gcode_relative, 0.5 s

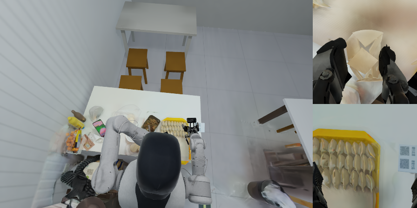R 461 -258 217, 81 9 -58, 13 -99 3, 120. L 296 -34 87, 21 -31 -93, -83 -56 0, 38. Camera 30 -1 1364, 46 3 -89, 10 -99 2

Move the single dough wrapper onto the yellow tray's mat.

T2 G91 G1 X-4.7 Y-57.5 Z-22.7 A-0.1 B0.0 C0.0 S36.0
